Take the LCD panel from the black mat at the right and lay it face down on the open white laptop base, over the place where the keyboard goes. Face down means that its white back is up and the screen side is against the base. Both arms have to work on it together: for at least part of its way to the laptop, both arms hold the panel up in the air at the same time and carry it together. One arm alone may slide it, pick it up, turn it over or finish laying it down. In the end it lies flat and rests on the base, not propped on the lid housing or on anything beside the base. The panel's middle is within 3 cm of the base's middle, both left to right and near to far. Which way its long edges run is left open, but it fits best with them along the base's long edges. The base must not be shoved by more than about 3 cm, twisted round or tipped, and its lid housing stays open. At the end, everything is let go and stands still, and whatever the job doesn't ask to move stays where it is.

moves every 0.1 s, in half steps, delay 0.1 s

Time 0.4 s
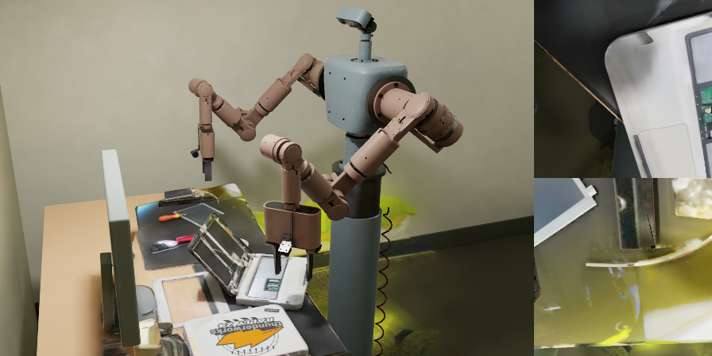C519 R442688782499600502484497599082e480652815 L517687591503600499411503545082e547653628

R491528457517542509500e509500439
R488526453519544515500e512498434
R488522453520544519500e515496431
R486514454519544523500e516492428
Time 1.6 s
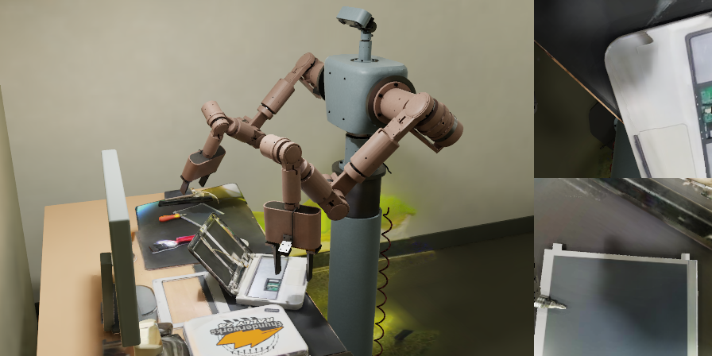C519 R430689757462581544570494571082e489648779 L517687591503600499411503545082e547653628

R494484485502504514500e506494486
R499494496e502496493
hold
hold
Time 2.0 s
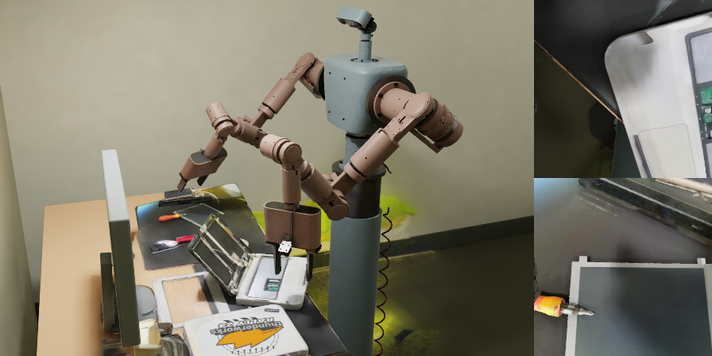C519 R428687754456577546572500569082e491647776 L517687591503600499411503545082e547653628

hold
hold
R493508504498500499460
R486516508494500495460
R481518512494502495478
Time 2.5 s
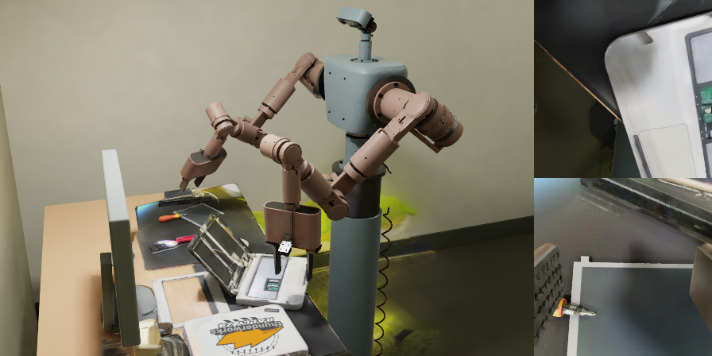C519 R427687754456578545572500569053e490647776 L517687591503600499411503545082e547653628

R481518512494502495490
R483520511494500493495
R481520512494500493500
R486516510
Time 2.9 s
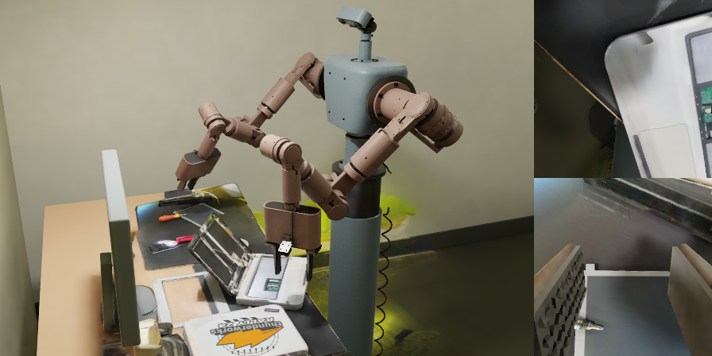C519 R423691756459582541572501569038e488647779 L517687591503600499411503545082e547653628

R486516510497502497500
R484520509494502495500e486496517
R483520511494500495500e485496519
R483520513496500495500
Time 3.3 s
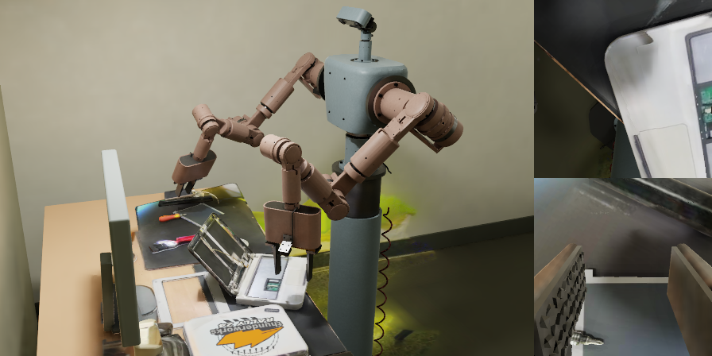C519 R421695758463584539573500569037e487647781 L517687591503600499411503545082e547653628

R483518511496502495500
R484518509494502495500
R486516508
R493508506
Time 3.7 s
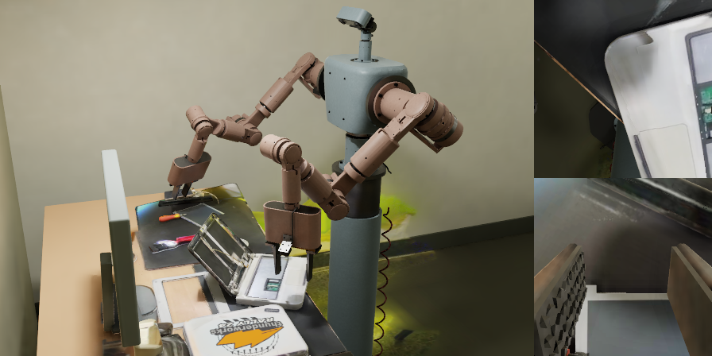C519 R417698759465586536573501568037e485647783 L517687591503600499411503545082e547653628

R497510505499500498500
R495514504
R493514506
R495514506498500499500
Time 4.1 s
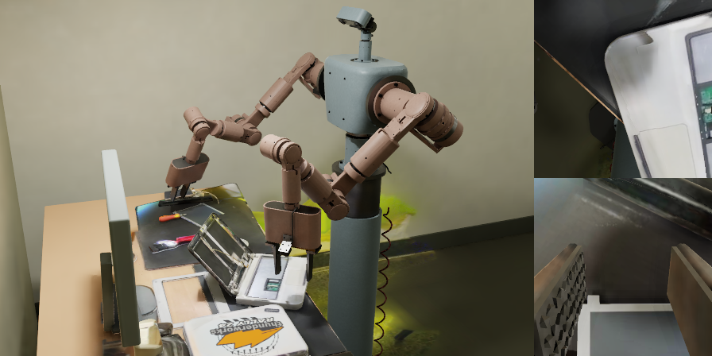C519 R415700760466587536573501568037e485647784 L517687591503600499411503545082e547653628

R497512503
R497512505
R497510503
R497510503
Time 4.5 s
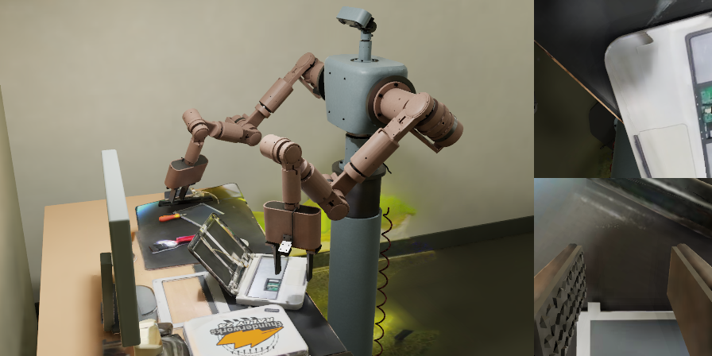C519 R414703761466587535573501568037e485647785 L517687591503600499411503545082e547653628

R499508502
R499508502
R499506502
R499506502499500498500
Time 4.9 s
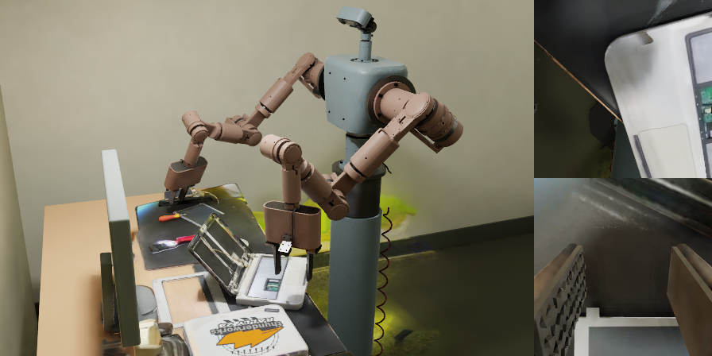C519 R414704761466587535573501569037e485648785 L517687591503600499411503545082e547653628

R499506502
R499504502
R499504502
R499506502
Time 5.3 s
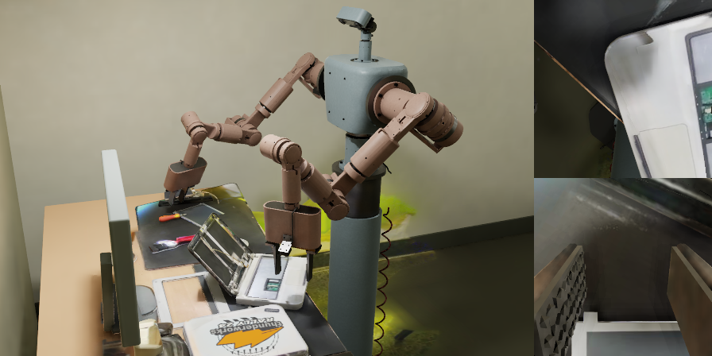C519 R413705762467588534573501568037e485648786 L517687591503600499411503545082e547653628

R498506501
R499506502
R499504502
R499504502
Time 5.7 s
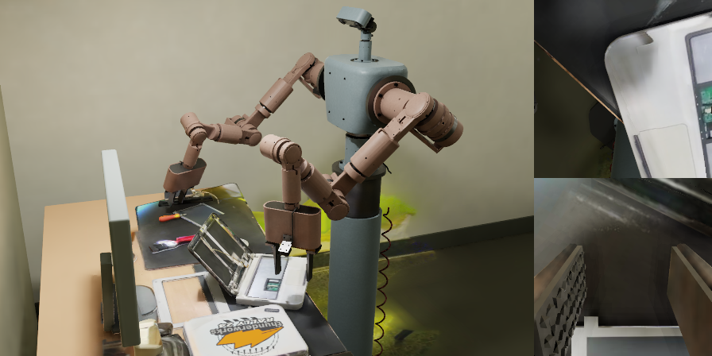C519 R413706762467588534573501568037e485648786 L517687591503600499411503545082e547653628

R501504502
R501506502498500499500
R498506501
hold
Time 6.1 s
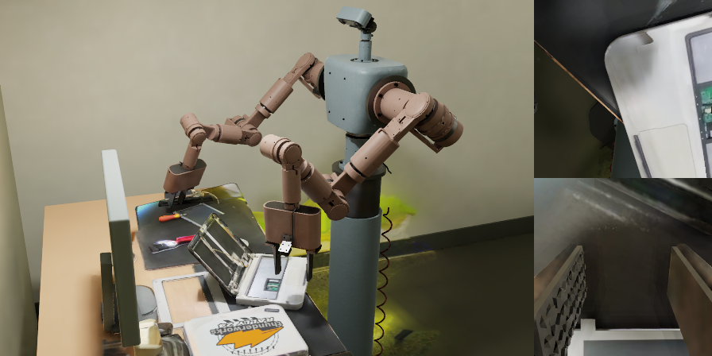C519 R413707762467588534573501568037e485648786 L517687591503600499411503545082e547653628

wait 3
R502500501
R504502499
R502504499
hold
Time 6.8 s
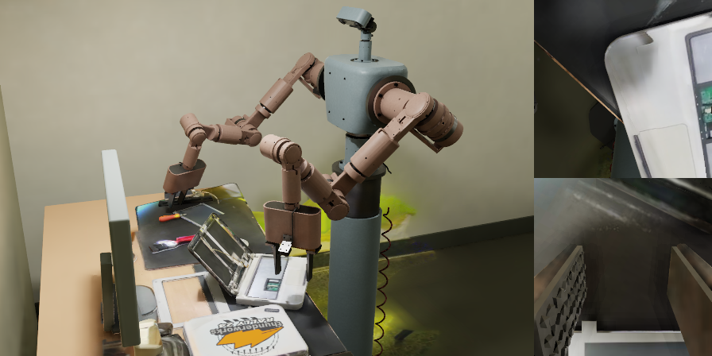C519 R413708762467588533573501568037e485648787 L517687591503600499411503545082e547653628

R502502499
R504504499
R504504501
R502504499
R502504499
R504502499
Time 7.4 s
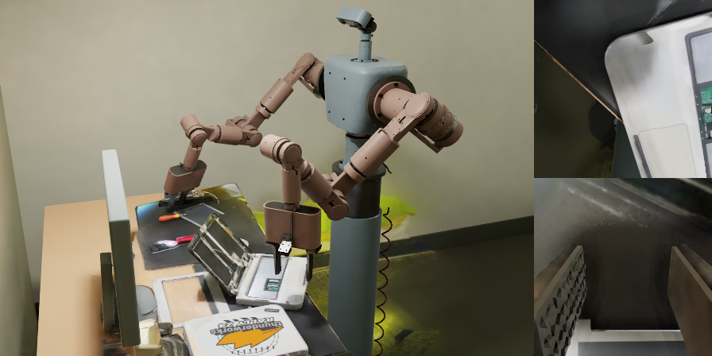C519 R413709762468589533573501568037e485649787 L517687591503600499411503545082e547653628

R504504499
hold
R502502499
R502502499
R504504499
R502504499
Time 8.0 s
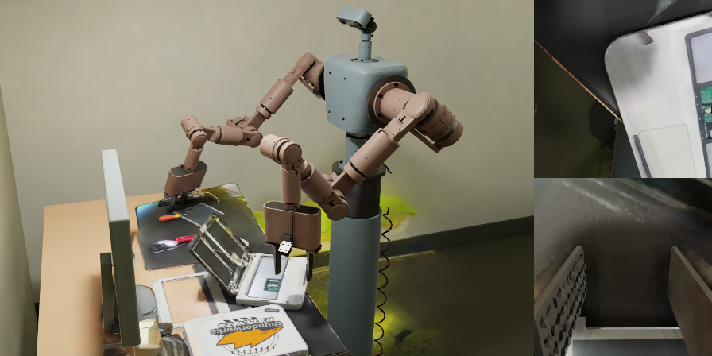C519 R414710762468589533573501568037e486649787 L517687591503600499411503545082e547653628

R502504499
R504502499
R504504499
hold
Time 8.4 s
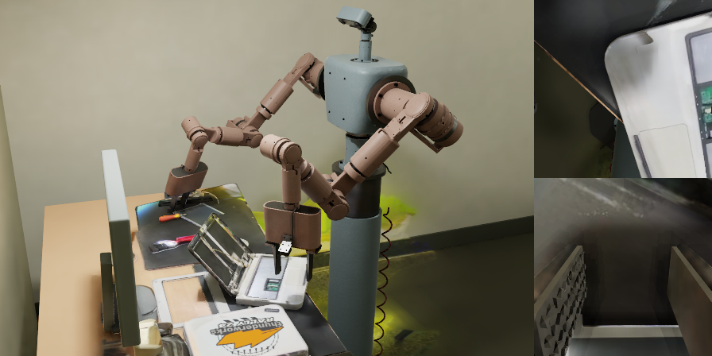C519 R415710762468589533573501568037e486650787 L517687591503600499411503545082e547653628

R502502499
R502502499
R504504499
R502504499
R502504499
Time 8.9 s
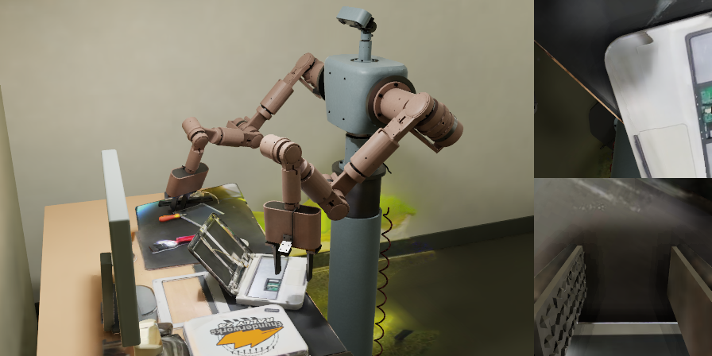C519 R415711762468589533573501568037e487650787 L517687591503600499411503545082e547653628

R502502499
R504504499
hold
R500500500
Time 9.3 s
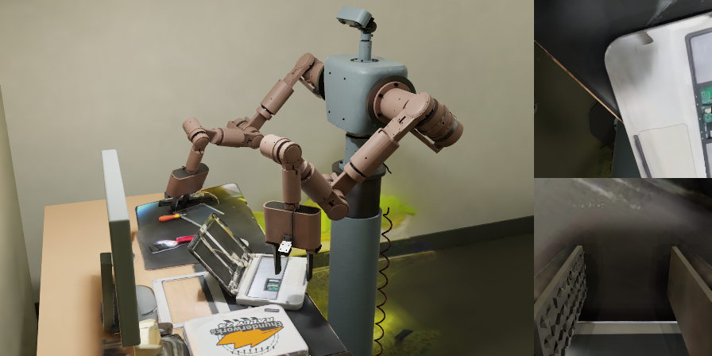C519 R415712762467588533573501568037e487651787 L517687591503600499411503545082e547653628

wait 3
R509500495
R518498490
R526500490
R527500494
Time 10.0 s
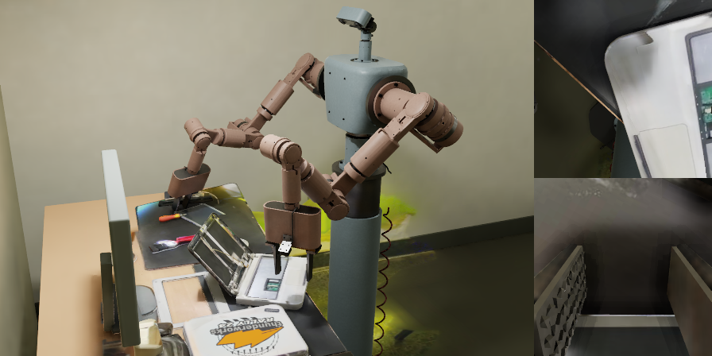C519 R418711761467588533573501568037e488652787 L517687591503600499411503545082e547653628

R529502498
R527500498
R525500493
R524500489500498500500
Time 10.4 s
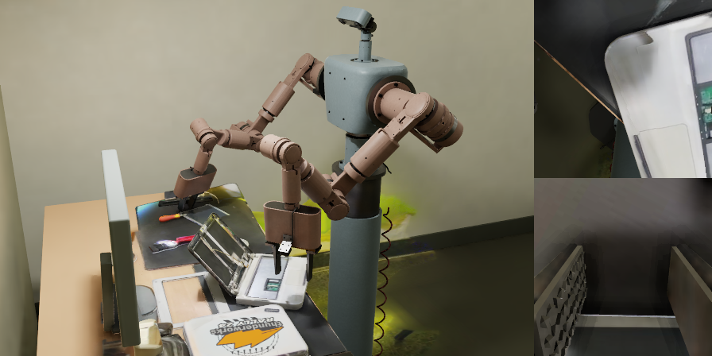C519 R423711760467588533573501568037e490654787 L517687591503600499411503545082e547653628

R521500487
R519502488
R519500488500498500500
R518500490
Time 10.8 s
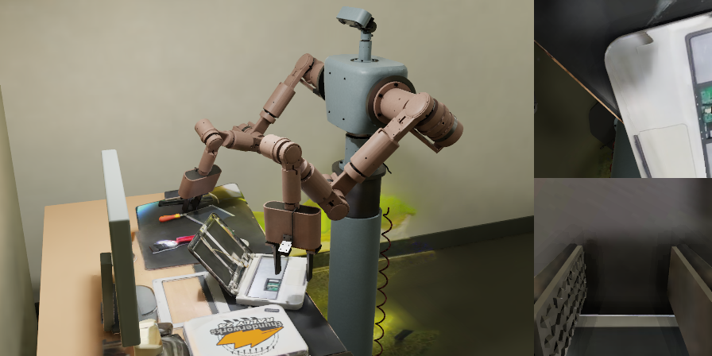C519 R427711758467588533572502569037e492655786 L517687591503600499411503545082e547653628

R511502495
R508502493
R510500491500498500500
R510500491
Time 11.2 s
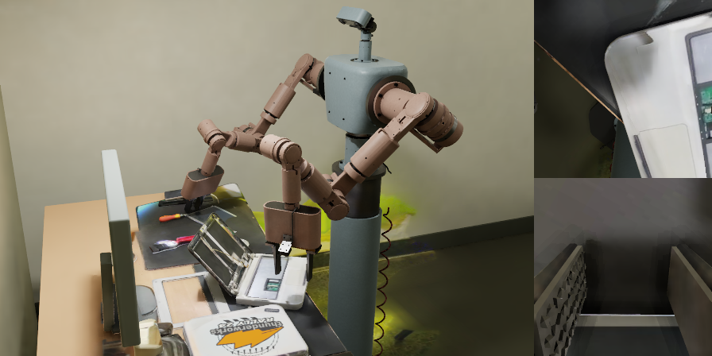C519 R429711756466588533572502570037e494656786 L517687591503600499411503545082e547653628

R510500493
R510500491499498498500
R508500491
R507500494
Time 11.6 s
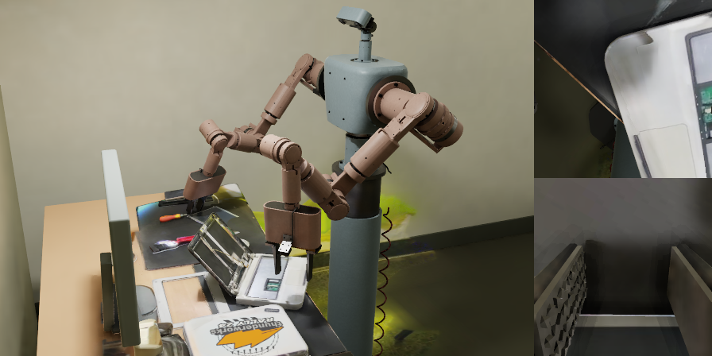C519 R431711754466588532571501570037e494656785 L517687591503600499411503545082e547653628

R507500494
R505500494500498500500
R505500496
R505500496
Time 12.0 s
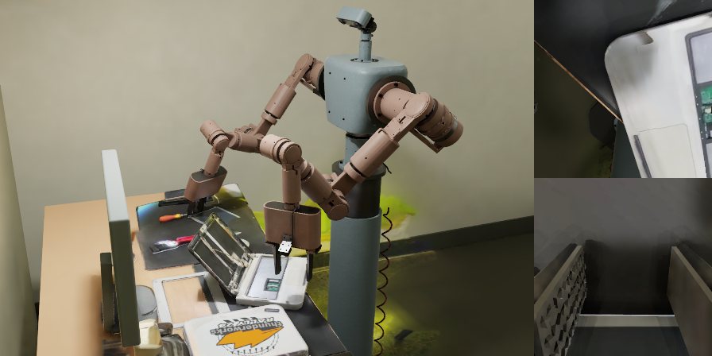C519 R432711753466588532570501571037e495656784 L517687591503600499411503545082e547653628

R505500496
R505500494
R505500496
R505500496
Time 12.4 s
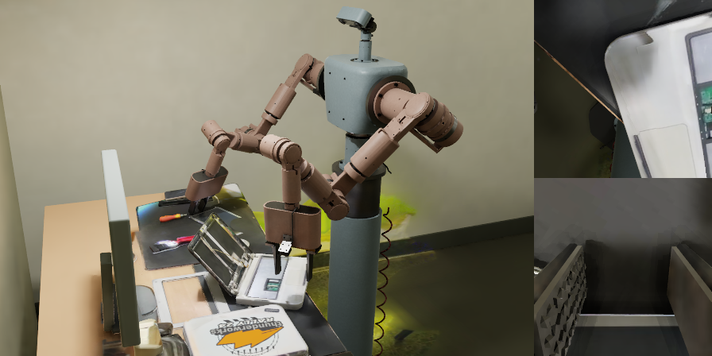C519 R433711753466589532570501571037e495657784 L517687591503600499411503545082e547653628

R503500497
R503500497500498500500
R503500497
R505502496
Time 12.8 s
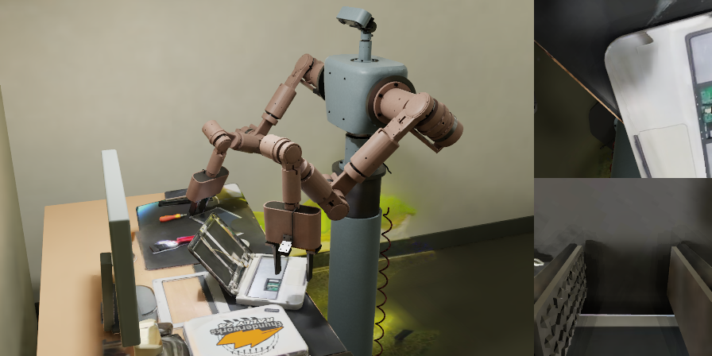C519 R434711752466588532570501572037e496657784 L517687591503600499411503545082e547653628

R505500496
R505500494e491496505
Re491496505
hold
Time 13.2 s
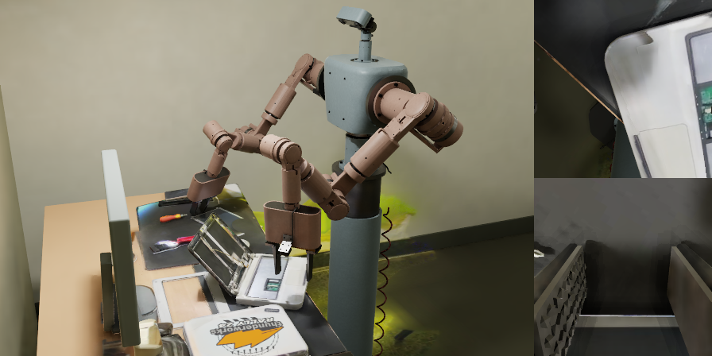C519 R435711751466588532570502572037e495657784 L517687591503600499411503545082e547653628

hold
hold
R512498497 L492500509507510508460
R523496493 L486502515511522516460
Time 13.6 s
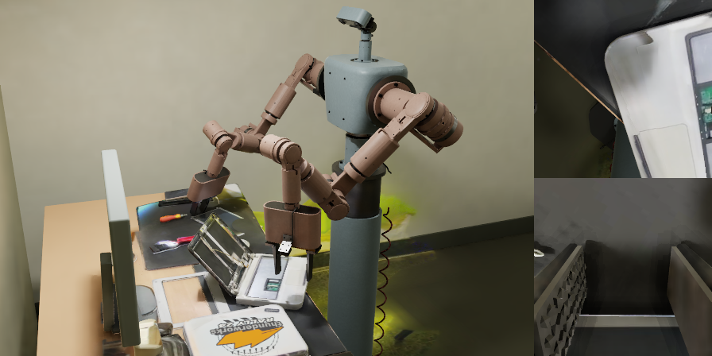C519 R435711751466588532570501572037e495656784 L516687591502600500412502547070e547653628

R517498495 L490502509507514510482
R504500486500492500500 L494502508507510508495
R495500476500486500500 L491502511507512510500
R495500470500484500500 L491502511508514512500
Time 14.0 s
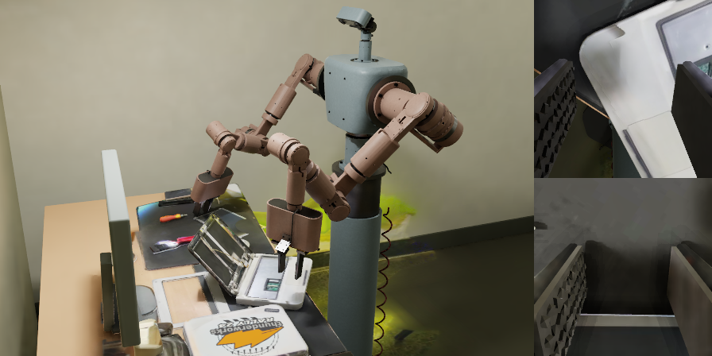C519 R438711749465588531567501574037e496657784 L514687594494600506418492556043e548654628

R498498478500490500500 L493500506507512508500
R499498475500488500500 L493500506507510508500
R498500473500484500500 L492500509507512510500
R499500469498484501500 L490502509507512510500
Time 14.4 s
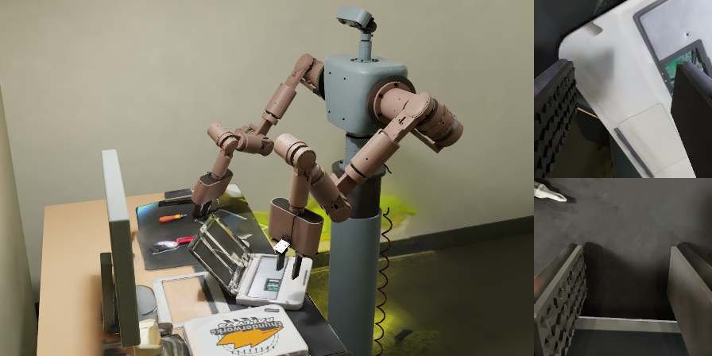C519 R437711744462588528559500580037e496656783 L513687596488598512424483563043e549655627

R498500471498486501500 L490502509507512508500
R500498471500484500500e490492501 L492500509507512508500
R503500468500484500500e490492501 L492500509507512510500
R502498470500484500500 L492502509507512510500
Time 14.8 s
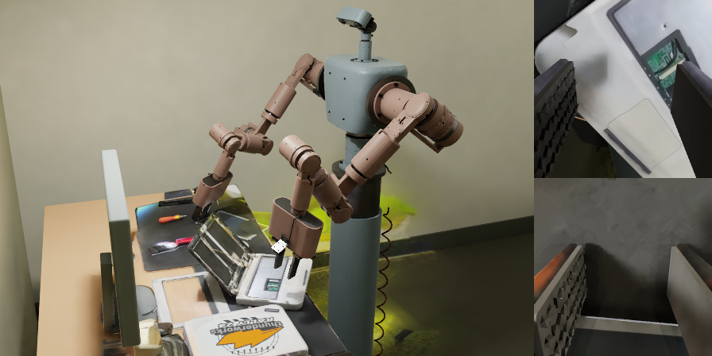C519 R437711738459588523550500587037e496656782 L511687598482597519432474569043e549655627

R502498472498484501500 L492502509505512509500
R503498482498490501500 L495500504504506505500
R504500484500492500500 L495500506504506505500
R505500482500490500500 L495500506504510507500
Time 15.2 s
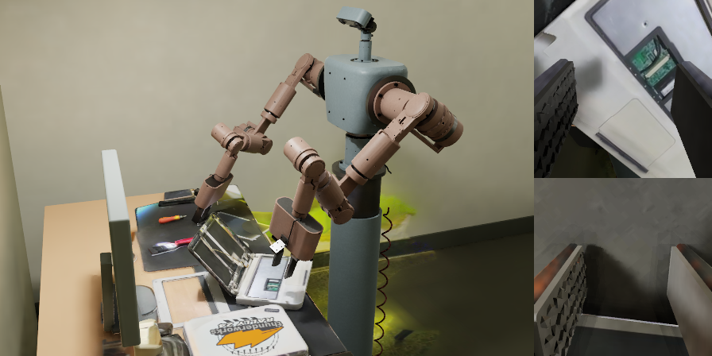C519 R438711733457588519542501591037e495655782 L509687599478595524439468572043e550655626

R504500480500488500500 L493500506506510507500
R504500484500490500500 L495500506506508507500
R504498486500492500500 L495502506504506507500
R504500486500492500500 L495500504504506505500
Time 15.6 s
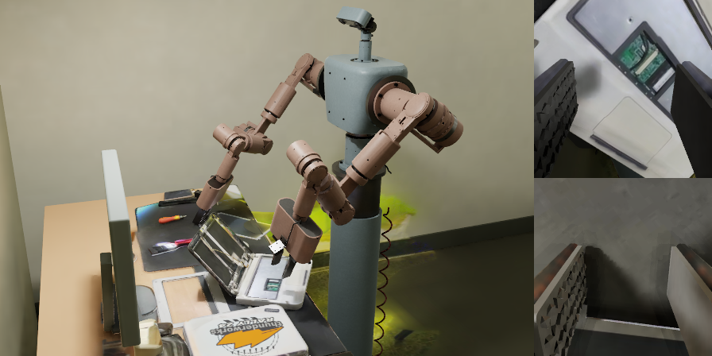C519 R439711730456588516535500594037e495655782 L508687601476593529445462575043e551656625

R503500491
R503500491500496500500e491494505 L499500502501504504500
R503498489500494500500e489494505 L497500503501504504500
R503498491500494500500 L497502503503504503500
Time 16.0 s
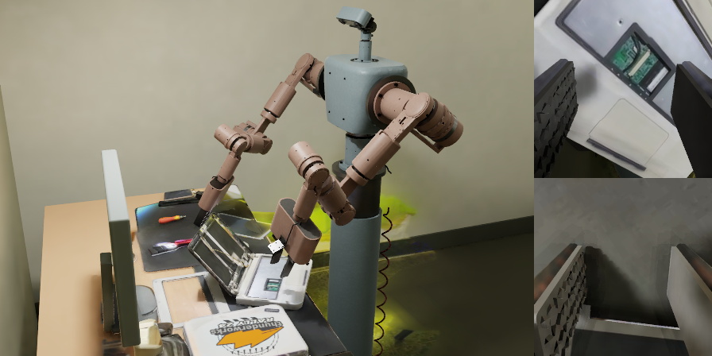C519 R439711728456588514531500595037e495655782 L508687601474592531449460576043e551656625

R504498493498496501500 L497500503503504503500
R504500493498496501500 L499500502503504503500
R502500493500496500500 L498500501
R502500493500496500500 L498500501501502502500
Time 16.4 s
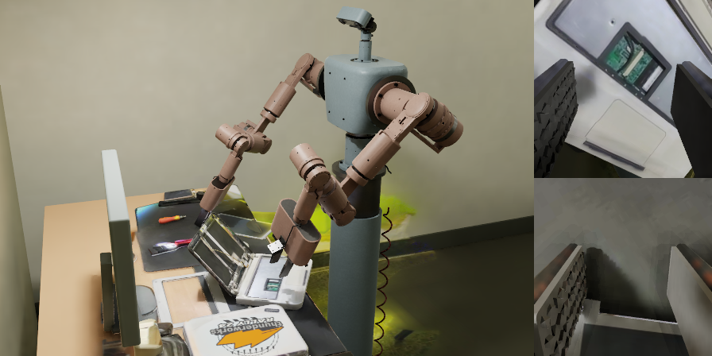C519 R440711726455589512528501596037e494654782 L507688602473590534452457577043e551656624

R502500493 L499500502501504502500
R501500496500496500500 L499500502e509506489
R501498496 L498500501502502501500e509508489
R503500495500496500500 L500502500501504504500
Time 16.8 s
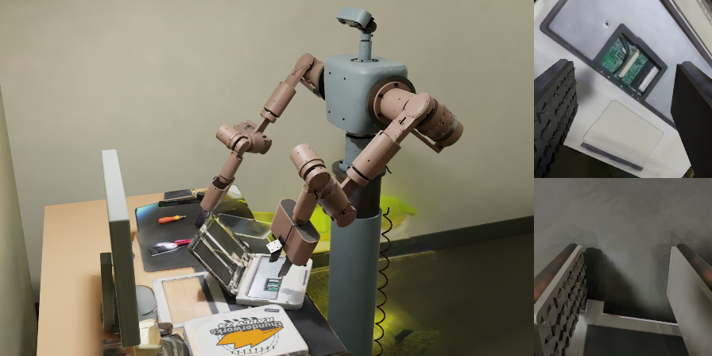C519 R441711725455589511525501597037e494654782 L507687602472590535454456577043e552656623

R503500495 L498502501
R501500496e490492503 L499502502502502501500
R503500495500498500500e488492503
R503500495500496500500 L497500503501504504500
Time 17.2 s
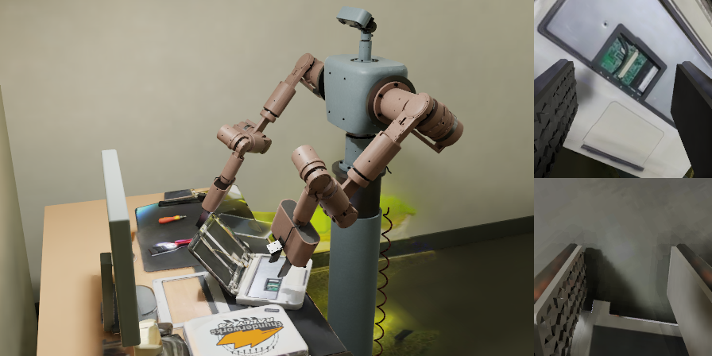C519 R441711724455589510523501597037e494654782 L507688602472589536455455577043e552657623

R501498496
R501498496500496500500 L499500502501504502500
R501500496
Le507506489
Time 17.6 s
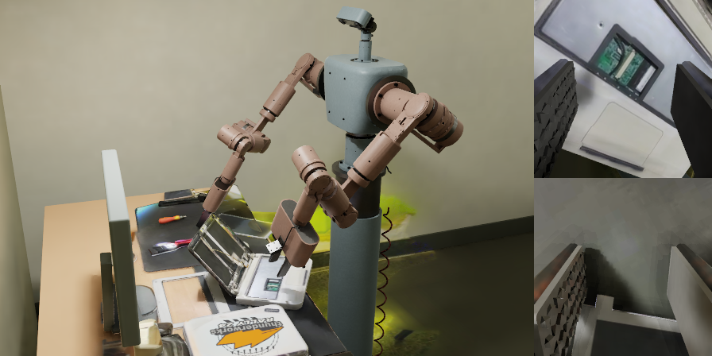C519 R442711724455589509521501598037e493654783 L506688603471588537458454578043e552657622

Le510506491
hold
hold
hold
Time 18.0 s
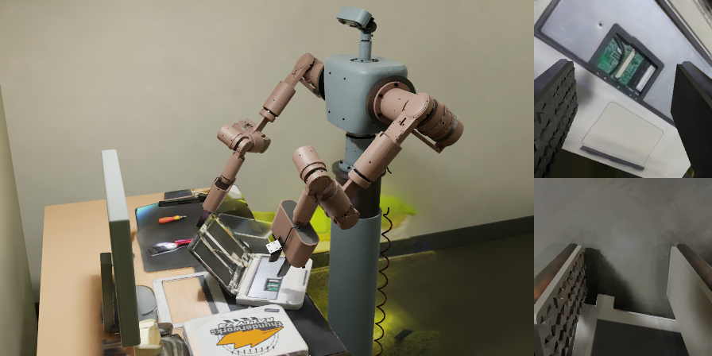C519 R442711723454589509521501598037e493654783 L506688603472588537458454578043e553657622

R501500502
R499500504
R498500507
R498502509
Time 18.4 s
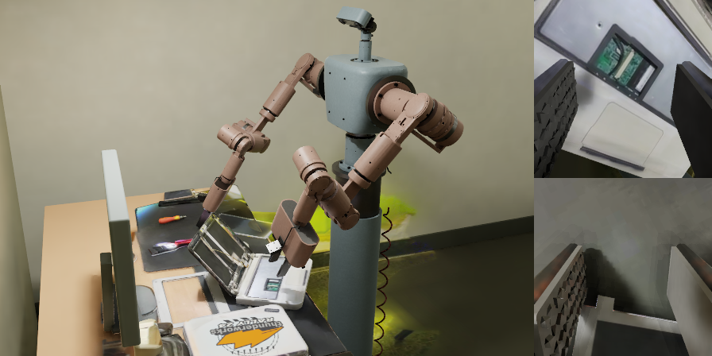C519 R441711724454589508520501598037e493654783 L506687603471588537459453578043e553657621

R498504509
R498504509
R497502509
R498502507
